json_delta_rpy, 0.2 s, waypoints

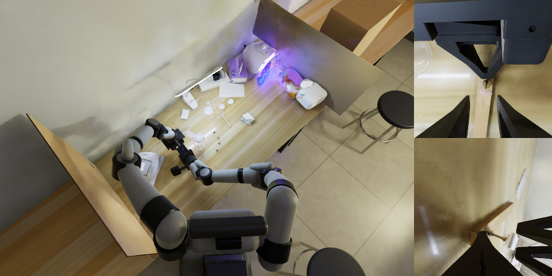R 419 163 15, 68 50 -53, 43 32 85, 0. L 439 178 51, -9 -20 -97, -58 80 -11, 28. Camera -39 50 1174, 42 -2 -91, -4 -100 0

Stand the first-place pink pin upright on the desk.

{"right": {"position": {"x": -1.1, "y": -2.9, "z": -5.8}, "rotation": {"roll": -0.8, "pitch": 1.1, "yaw": -0.2}}, "left": {"position": {"x": -3.8, "y": 0.2, "z": -18.9}, "rotation": {"roll": -0.2, "pitch": 0.0, "yaw": 0.1}, "grip": 0.32}}
